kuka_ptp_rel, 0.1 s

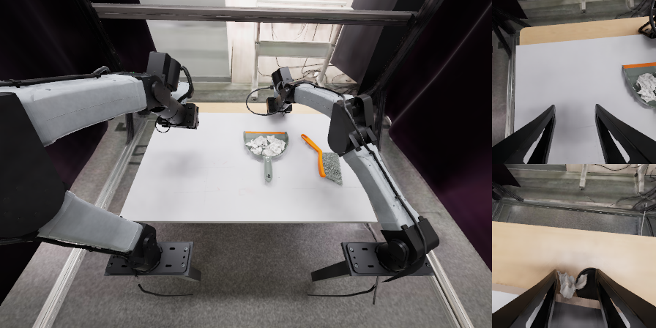R joints 23 162 144 -35 9 12, 624 -74 1, 60 9 -79, 14 -99 -1, 55. L joints -10 85 61 -32 -3 -4, 376 250 144, 56 -5 -83, -9 -100 0, 57. Camera -83 65 553, 58 -1 -81, 0 -100 1

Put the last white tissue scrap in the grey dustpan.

R: PTP_REL {A1 0.04, A2 0.33, A3 0.60, A4 -0.55, A5 0.11, A6 0.00}
R: GRIP(45.7)
L: GRIP(58.3)
